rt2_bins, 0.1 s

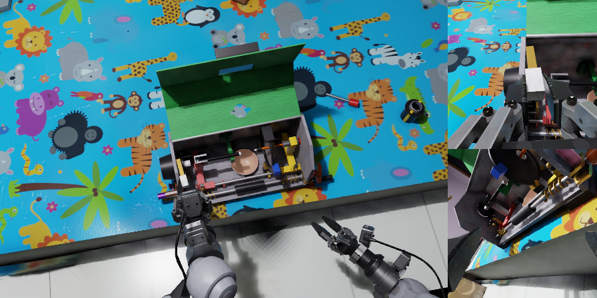R 349 -211 309, 79 61 -10, 28 -50 -82, 100. L 464 119 470, 86 10 -50, 12 -99 2, 16. Camera 105 84 1605, 35 -6 -93, -17 -99 0

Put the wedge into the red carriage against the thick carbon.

0 128 128 128 128 128 128 1 127 125 122 128 129 127 255
